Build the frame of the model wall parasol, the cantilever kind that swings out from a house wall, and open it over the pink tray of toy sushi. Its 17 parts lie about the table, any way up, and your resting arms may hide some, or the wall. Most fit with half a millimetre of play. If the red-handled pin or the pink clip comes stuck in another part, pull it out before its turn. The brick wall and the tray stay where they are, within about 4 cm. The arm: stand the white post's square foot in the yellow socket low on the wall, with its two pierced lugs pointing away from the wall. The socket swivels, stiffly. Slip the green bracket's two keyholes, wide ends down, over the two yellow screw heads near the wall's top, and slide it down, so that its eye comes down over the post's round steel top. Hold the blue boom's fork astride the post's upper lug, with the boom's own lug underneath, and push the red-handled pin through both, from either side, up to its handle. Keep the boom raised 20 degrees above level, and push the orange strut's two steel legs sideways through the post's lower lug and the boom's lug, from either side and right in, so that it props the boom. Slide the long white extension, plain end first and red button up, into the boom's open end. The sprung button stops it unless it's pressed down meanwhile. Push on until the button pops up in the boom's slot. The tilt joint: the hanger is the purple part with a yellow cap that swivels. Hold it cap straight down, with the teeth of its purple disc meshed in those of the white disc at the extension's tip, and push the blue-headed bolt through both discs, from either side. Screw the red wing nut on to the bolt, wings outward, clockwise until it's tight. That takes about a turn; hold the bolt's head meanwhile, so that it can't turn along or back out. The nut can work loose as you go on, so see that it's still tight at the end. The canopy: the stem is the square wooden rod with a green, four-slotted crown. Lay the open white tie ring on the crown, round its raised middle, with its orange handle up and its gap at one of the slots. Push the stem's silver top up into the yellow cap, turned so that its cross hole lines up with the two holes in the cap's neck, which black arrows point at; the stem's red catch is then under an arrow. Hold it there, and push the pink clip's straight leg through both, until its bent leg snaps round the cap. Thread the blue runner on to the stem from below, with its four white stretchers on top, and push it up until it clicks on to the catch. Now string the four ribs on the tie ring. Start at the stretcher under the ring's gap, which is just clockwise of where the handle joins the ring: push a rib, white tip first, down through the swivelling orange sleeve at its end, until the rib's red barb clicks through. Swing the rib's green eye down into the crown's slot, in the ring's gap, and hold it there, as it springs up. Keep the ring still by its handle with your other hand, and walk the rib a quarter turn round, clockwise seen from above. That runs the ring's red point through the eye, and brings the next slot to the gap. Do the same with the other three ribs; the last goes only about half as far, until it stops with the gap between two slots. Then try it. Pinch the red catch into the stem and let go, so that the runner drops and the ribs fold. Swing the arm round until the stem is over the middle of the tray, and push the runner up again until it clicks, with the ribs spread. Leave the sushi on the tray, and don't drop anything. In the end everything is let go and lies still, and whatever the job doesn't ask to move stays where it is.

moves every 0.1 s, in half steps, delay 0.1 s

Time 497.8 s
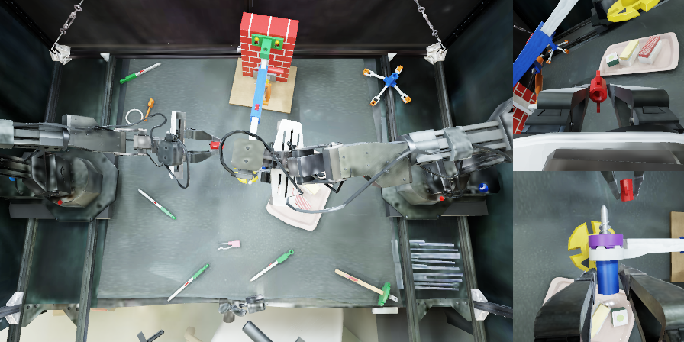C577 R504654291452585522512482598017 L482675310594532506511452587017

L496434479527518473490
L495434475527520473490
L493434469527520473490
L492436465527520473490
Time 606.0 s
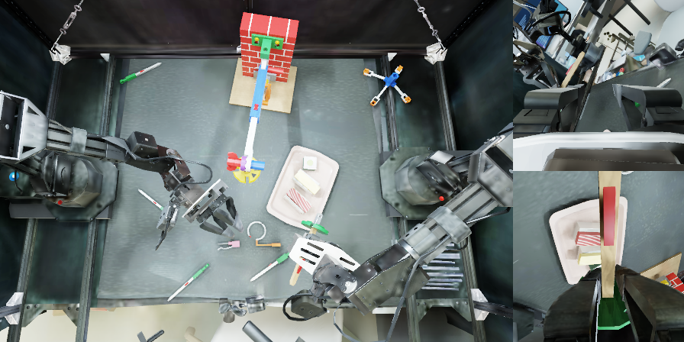C577 R531674257481590540413466536009 L493674257567515427553422533031

R444440534521480510491 L474510521474502519500
R453448527517484510491 L480512520478500518500
R450442533519486510491 L480510520480500516500
R444436536525482511491 L478508520478502518500
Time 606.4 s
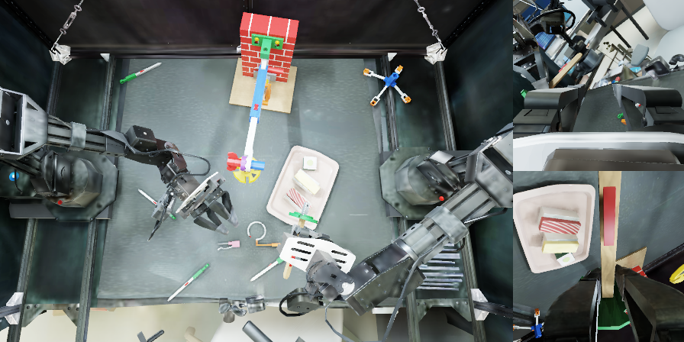C577 R524668261474584548410461520009 L490673259564511424559430540031

R453446529519486510491 L482510518480500516500
R452442533521486510491 L482510522480500516500
R448434537527484509491 L480510522478502518500
R456442532521490508491 L484512520482500516500
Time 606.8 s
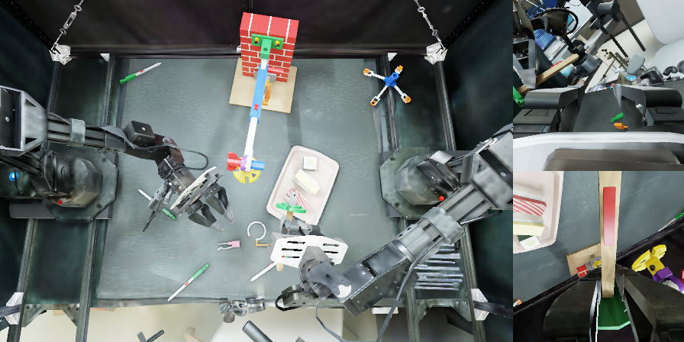C577 R517660266467575557409458502009 L487672261562507422564438545031

R454440531523490509491 L483512526480500518500
R448434537529488507491 L479512528473502523500
R457444530521490506491 L483514526478500520500
R454444533525492507491 L480514536475500524500
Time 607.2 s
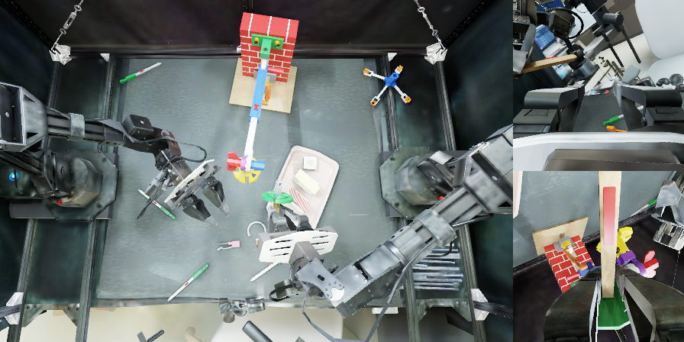C577 R510654271462565566409459488009 L485670265561503420569448551031

R448438537532490505491 L475512544469502529500
R437438542538490506491 L472508557462502532500
R433442541540490504491 L470508559460504534500
R426460536542490502491 L466506559460504532500
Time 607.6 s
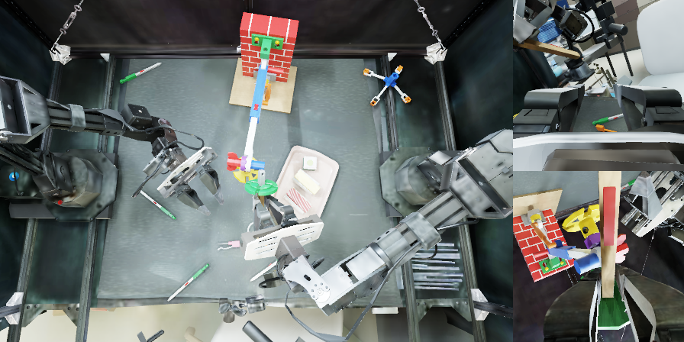C577 R501648276458551575410466472009 L480669272558498419577469556031

R418476532542488502491 L464502556460504532500
R417490527540488500491 L464500554460506532500
R423494524536488502491 L467500549463506530500
R440490518526490503491 L476502538472504521500
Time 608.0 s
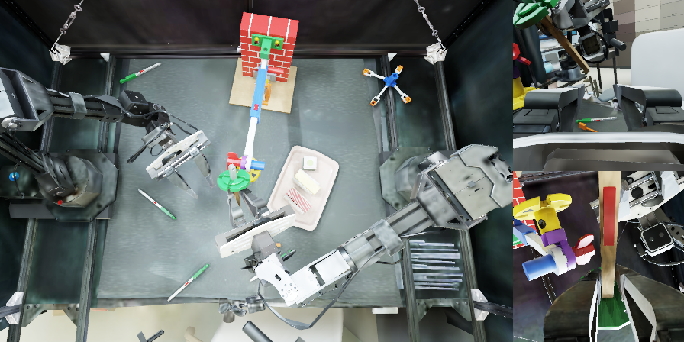C577 R488650280453533582412479458009 L474667280556490418582494557031

R450486515520492504491 L480500532476504518500
R457484511518494504491 L483502526478504518500
R463484510518494504491 L485502527480502516500
R469480511514494503491 L489504525483500512500
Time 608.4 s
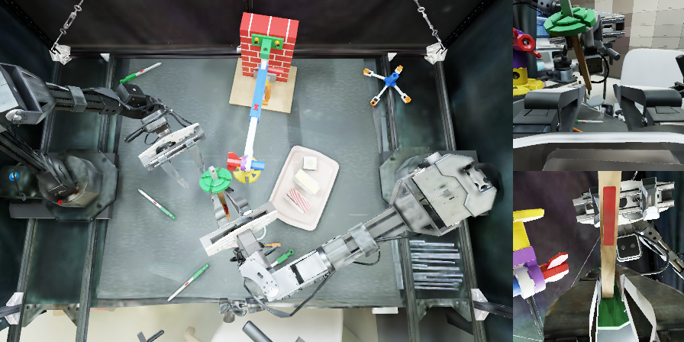C577 R481653281450525583414487451009 L471665284554486417584507554031

R479474510508496505491 L494506519489500509500
R481474510505498507491 L501504510491500507500
R481474510507498507491 L508502505493500505500
R481474510507498507491 L510498501494498503500
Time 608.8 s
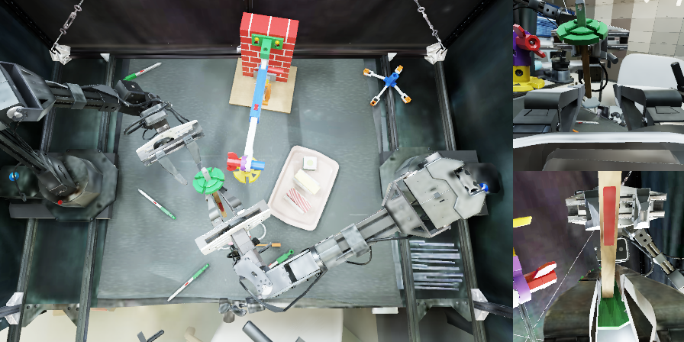C577 R478655281448522583415491449009 L471664285554485417584510553031

R481476510508498505491 L510496499494498501500
R481474510508498505491 L511494495
R483472510505498507491 L509496495
R489470509503498508491 L506502497
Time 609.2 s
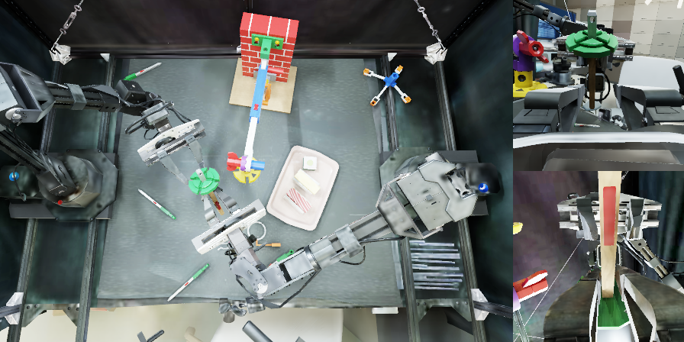C577 R476656281447519583415495447009 L472662285554484418584510553031

R491466507501500508491 L504504500
R493468507499500508491 L502506502
R495468508499500508491 L502506502
R495468508499500508491 L502506502
R497468508499502508491 L502506502
R497468508499502508491 L502504502
R497466510499502508491 L502506502
R495468508499500508491 L502506502
R495466508499500508491 L502506502
R495468508499500508491 L502506502
R495468508499500508491 L502506502
R495468508499500508491 L502506502
R497468508499502508491 L502506502
R497468510499502508491 L502506502
R497468510499502508491 L502506502
R495466508499500510491 L502506502
R497466508499500508491 L502508502
R495468508499500508491 L502506502
R497466508499500508491 L502506502
R497468508499502508491 L502506502
R497468508499502508491 L502506502
R497468510499502508491 L502508500
R497468508499500508491 L500508500
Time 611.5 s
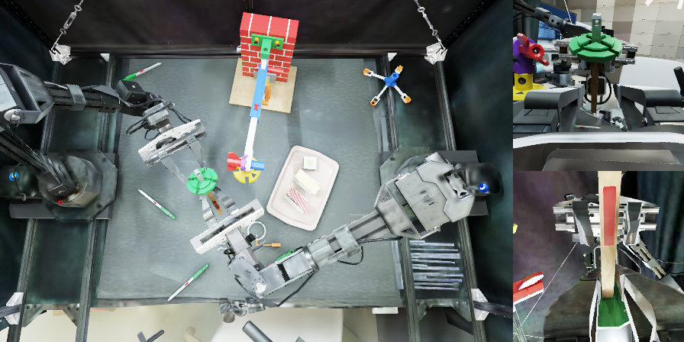C577 R476656281447519583416495447009 L473662285555484418584511554031

R495470506499500508491 L500506500
R495468508499500508491
R497468508499500508491
R497468508499500508491 L500508496
R497468510499502508491 L503512492498500504500
R497468508499500508491 L503514488
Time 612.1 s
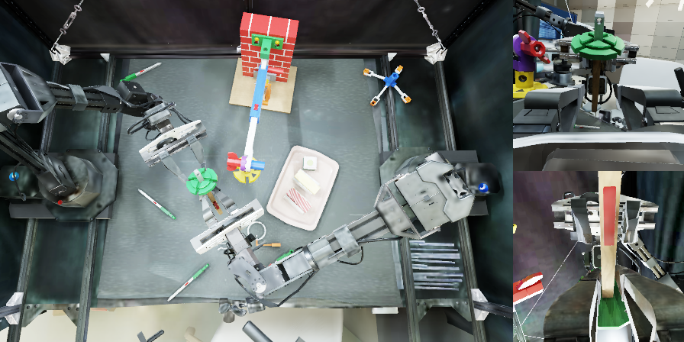C577 R475656281447519582416495447009 L473663284555483418584512553031

R497468508499500508491 L503514488498500504500
R497468508499502508491 L505512488
R497468510499502508491 L505510487498498500500
R497466510499502508491 L505510487
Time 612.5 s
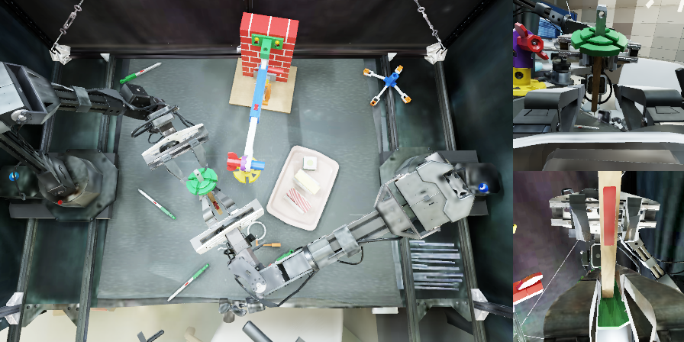C577 R476656281447519583416495447009 L474664283555483418584513553031

R495468508499500508491 L503510486
R497468508499500508491 L505510487
R497466508499500508491 L505510487498498500500
R497468510499502508491 L504510484
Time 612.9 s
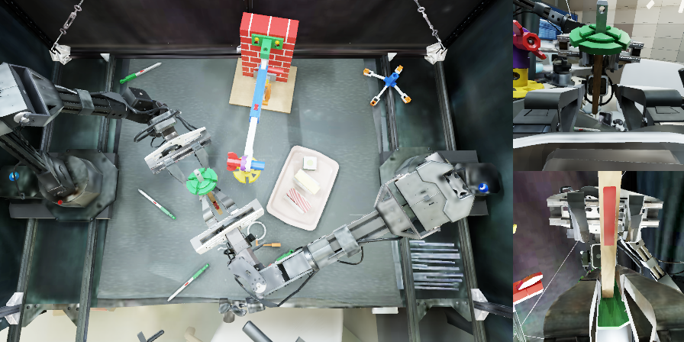C577 R475656281447519582416495447009 L476664281555482419583512554031

R497466508499500508491 L505508487500498498500
R497468510499502508491 L503510488
R497468508499502508491 L505508488
R497468510499502508491 L509504489500498498500
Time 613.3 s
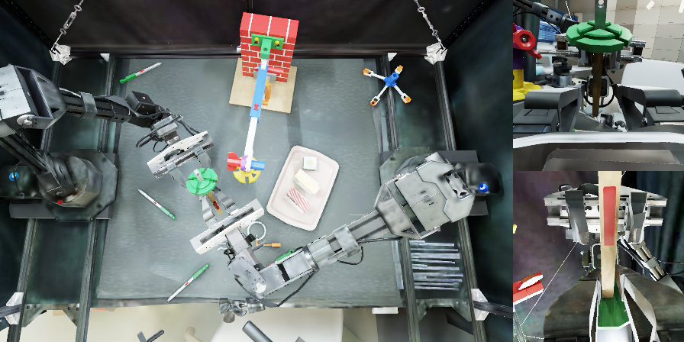C577 R476656281447519583416495447009 L477665279555481419583511554031

R497466508499500508491 L511504489
R497468508499500508491 L509500489500498498500
R495468508499500508491 L507496489
R497466508499500508491 L507492489502498496500
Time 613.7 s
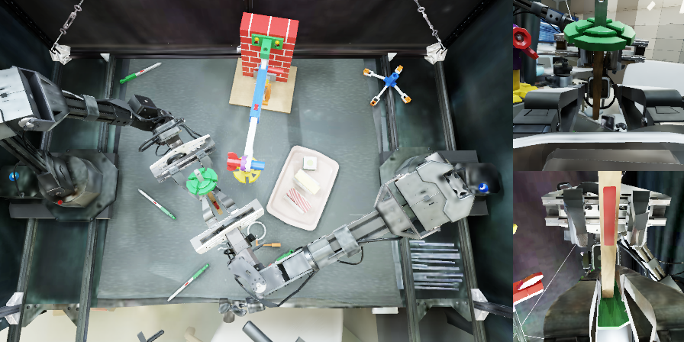C577 R475656281447519583416495447009 L479665277556480419583510555031

R497468510499502508491 L505492492
R497468510499502508491 L505492490
R497470510499502508491 L507492491
R497470508499500508491 L507492489
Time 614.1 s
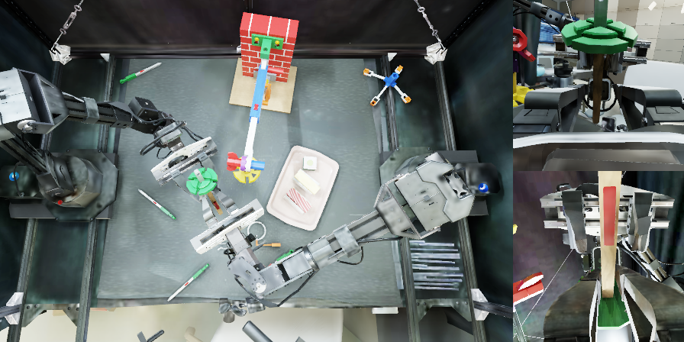C577 R476656281447519583416495447009 L480664275556481420583510555031

R495466508499500508491 L505494492
R497468508499500508491 L502494496
R497466508499500508491 L502494498502500496469
R497468510499502508491 L500496500502500496469
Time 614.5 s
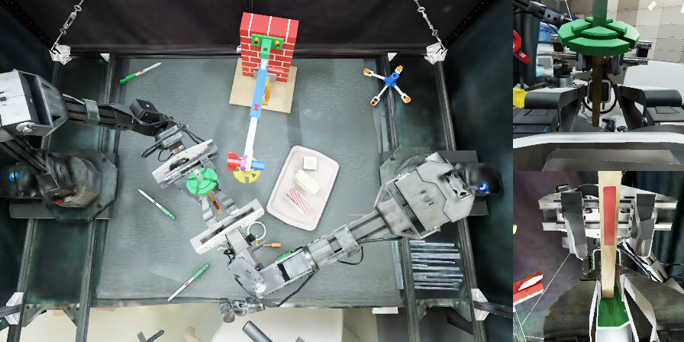C577 R475656281447519582416495447009 L480664274556480420583510555018

R497468510499502508491 L500496500502500498482
R497468510499502508491 L498496500502500498491
R497466510499502508491 L498496500502500498491
R497470508499500508491 L498496500502500498491
R497468510499502508491
R497468510499502508491
R497468510499502508491 L498496498
R497468510499502508491
R497470510499502508491
R497468510499502508491
R497468508499500508491 L498496498
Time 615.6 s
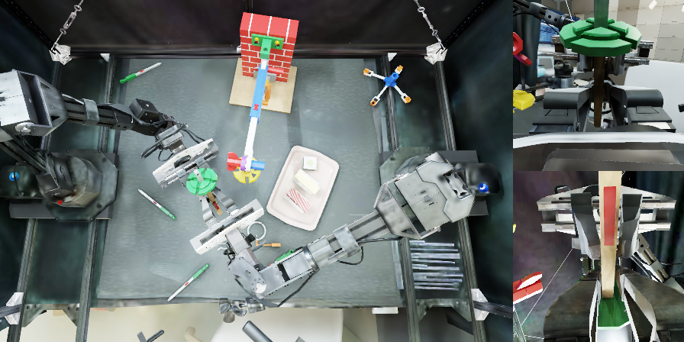C577 R475656281446518582416495446009 L480664274556481420583509556009

R497468510499500508491
R497470510499502508491
R499470510499502508491
R497470510499502508491
R499470510499502508491
R497470510499502508491
R497470510499502508491
R499470510499502508491
R499470510499502508491
R497470510499502508491
R499470510499502508491
R497470510499502508491
R499470510499502508491
R499470512499502508491
R499472510499502508491
R497472510499500508491
R497472510499500508491
R499470510499502508491
R499472510499502508517
R499470510499502508517
R499470512499502508513
R497472508499502508500
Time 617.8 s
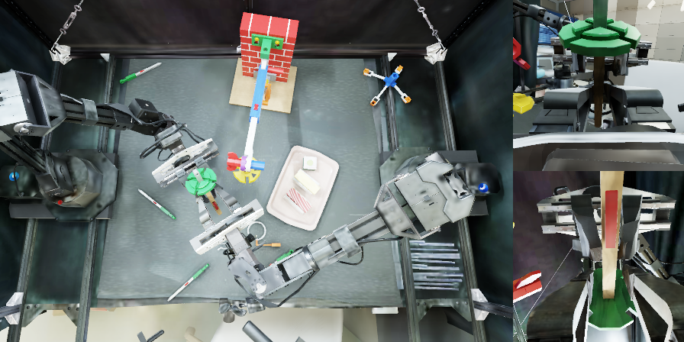C577 R475656281446518582416495446024 L480663274556481419583508555009

R497470510499502508500
R499472510499502508500
R497470510499500508500
R497472508499500508500 L500504500
R497472508499500508500
R497472508499502508500
R497470510499502508500
R499472510499502508500
R497472508499500508500
R497472508499500508500
R497470508499500508500
R497470510499502508500
R497470510499502508500
R499472510499502508500
R499470510499502508500
R497470508499500508500
R497472508499500508500
R497470510499502508500
R497472510499502508500
R497470510499502508500
R497472508499500508500
R497470508499500508500
R497470508499500508500
R497470510499502508500
R499470510499502508500
R499468512499502508500
R497470510499502508500
R497470510499502508500
R510478485500500504500
R522480462
R537474440500500502500
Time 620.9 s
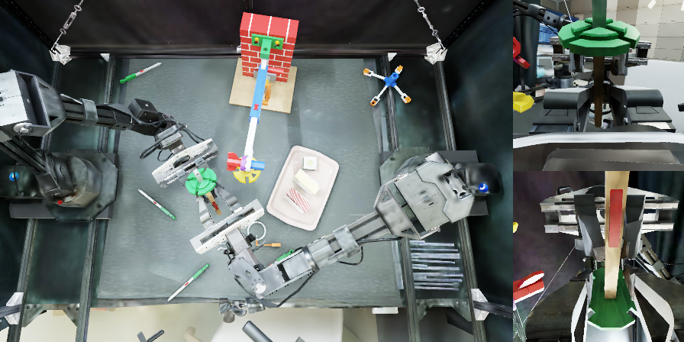C577 R477656280448518583415495448024 L480663274556481419583508556009

R544468426
R537466440
R536462446497498508500
R538456446497500508500
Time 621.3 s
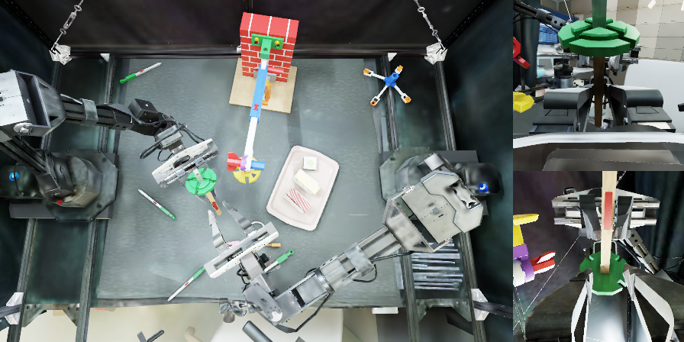C577 R484656268447519583415498447024 L480663274556481419583508556009

R528456461497500510500
R521442490493500509500
R516432518489500511500
R524412543485500512500 L511506495498494502491
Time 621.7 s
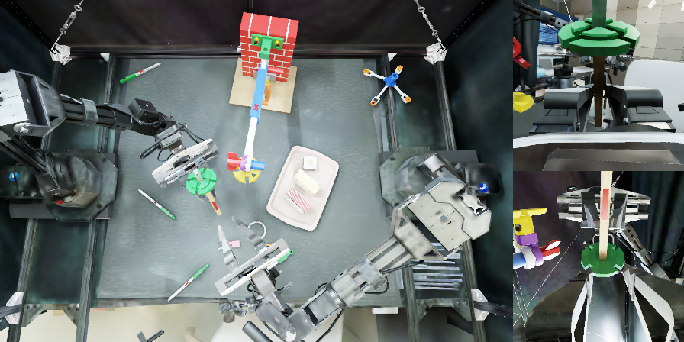C577 R488653263447520582416497446024 L480663274556481419583508556009

R530406554482500514500 L521514488498488504491
R530412554485500512500 L522520484497486508491
R534416554482498514500 L524528482497484510491
R538416556482498514500 L528532483497480512491
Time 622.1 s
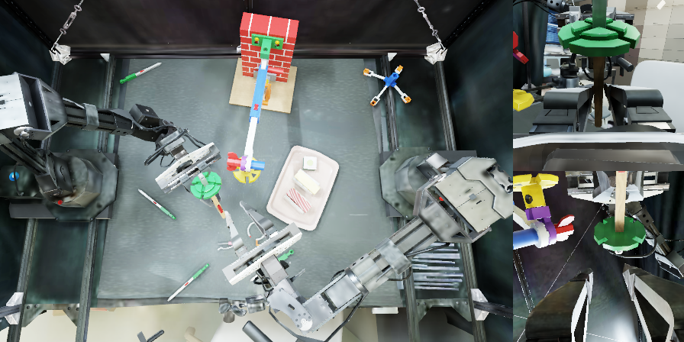C577 R493643270446525580416490446024 L484665272562481424578511562009

R542414559480498514500 L530536481497478514491
R529434545487500513500 L520526486497486510491
R534440544487500513500 L517530488499486512491
R543440551485498512500 L519536490501482512491
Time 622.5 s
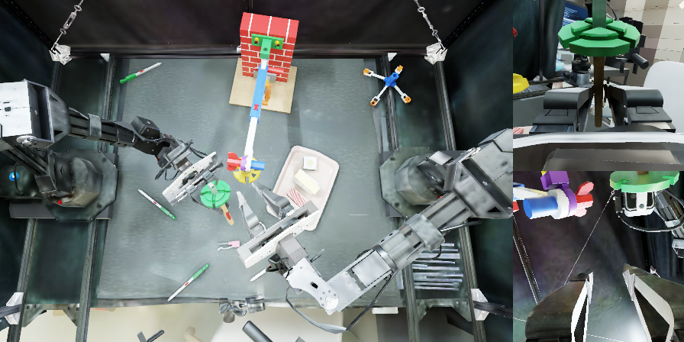C577 R499636277444529577417483447024 L488669269571484431571516569009

R550430558482498514500 L522546482500478516491
R536444544489500513500 L514534485501486512491
R540450544489500513500 L513534491503484512491
R547452549487498513500 L516536498505480511491
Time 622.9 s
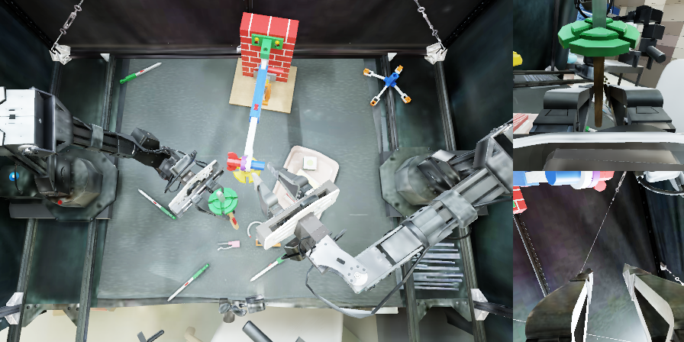C577 R506629284442533574419476447024 L491675267579489439561520576009

R558444558482498516500 L517540496505476513491
R540456544487500513500 L511530493503486510491
R542464543487498513500 L510528499505484509491
R549468546487496513500 L513528505509480507491
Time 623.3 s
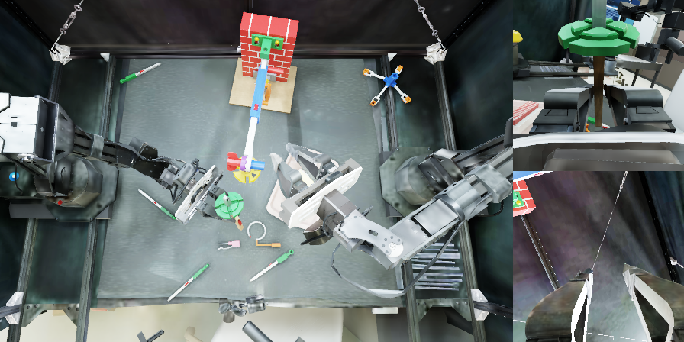C577 R514624291439536571421468448024 L494679266586495449551520583009

R563460555484498516500 L516534504511478509491
R544466541489500513500 L508526499507486509491
R546476537489498513500 L508524503507484509491
R554480542487496513500 L509524509509480507491
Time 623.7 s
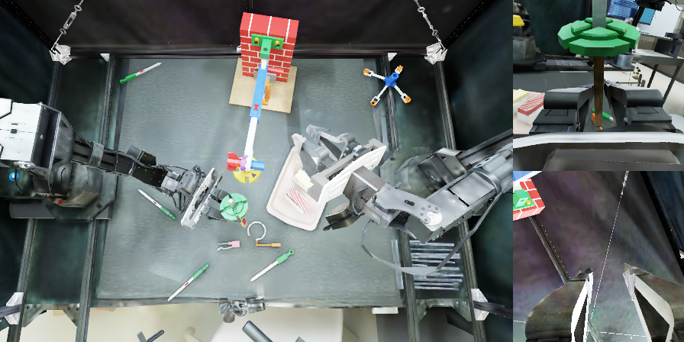C577 R523621298436538567424460450024 L496684267591501459540518590009

R565476551484496516500 L509526507511478507491
R544480537489498513500 L506518503507486507491
R545488533491498513500 L506518505507486507491
R555496534489496513500 L507518511511482507491
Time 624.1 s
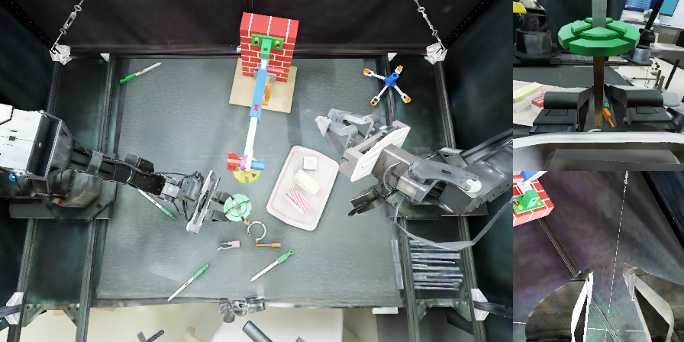C577 R532619304432540562427451452024 L498687268595506469530514595009

R568494541484496516500 L507518509513480507491
R545492531489498513500 L506512503508486505491
R545502529491498513500 L506510505508486505491
R553508530488496515500 L505514509511482507491
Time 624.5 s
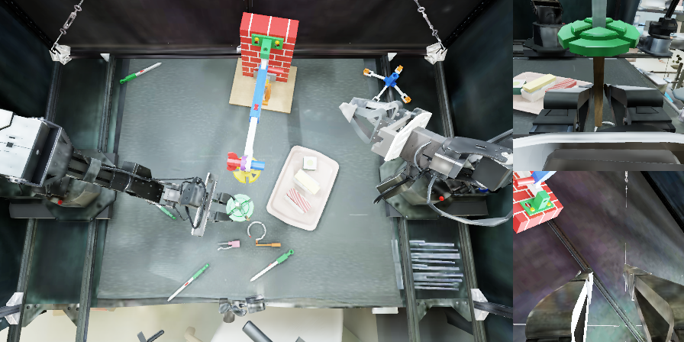C577 R542620310428540557432443454024 L498690270597512480519508598009

R557508532486496517500 L503514506513482509491
R521512510483500512500 L502514500511482511491
R488518485479502508500 L498516500511480513491
R465524466473504505500 L496512500507484511491
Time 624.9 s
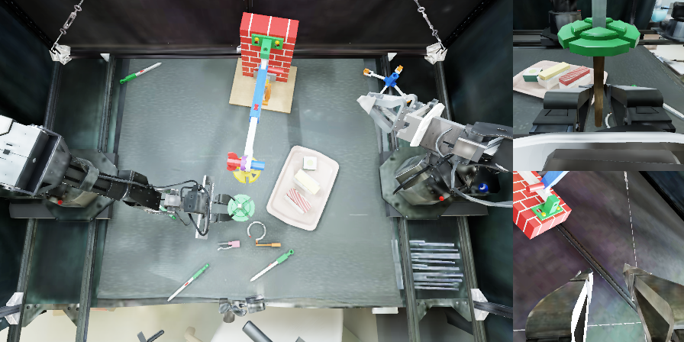C577 R549623313425540552437433460024 L497695272597522494506500600009

R460528460472504501500 L496508496505488509491
R462522462476502501500 L498502498503490506491
R467510468479502504500 L503496494
R473504473481502506500 L507488495
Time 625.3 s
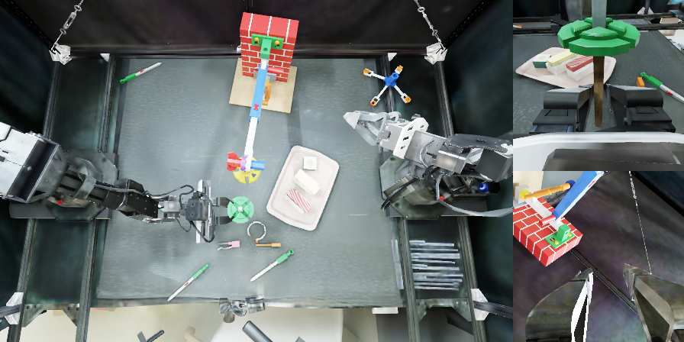C577 R544630307427549548435430472024 L496698272596529501499497600009

R476500477483502506500 L509486495
R478496480487502505500 L508486497
R480494484489504505500 L509484495
R482494484489502505500 L509486495
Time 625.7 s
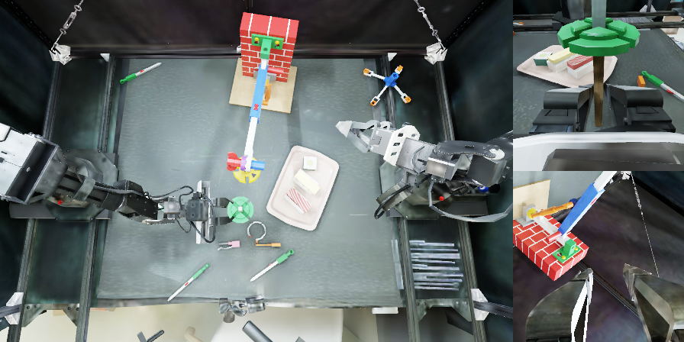C577 R542633304428552545434428478024 L496699272596529502499497600009

R483494486489502505500 L509486495
R481494486489502507500 L509486493
R483490488491502507500 L509486493
R487486493493502505500 L509486495
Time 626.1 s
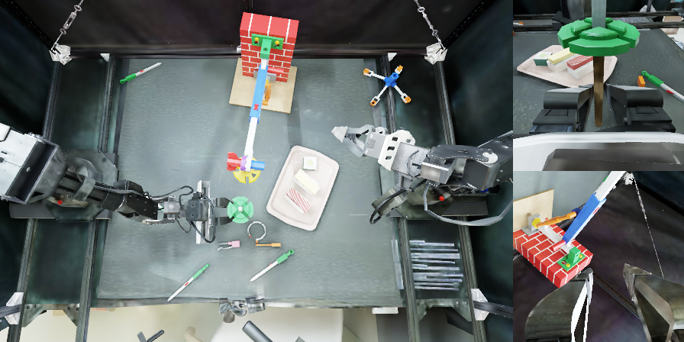C577 R540634302428554544434427482024 L496698272596529502499497600009

R488484495495502506500 L509486495
R490484497495502506500 L509486495
R492484497497502506500 L509486495
R492482499497502506500 L509486495
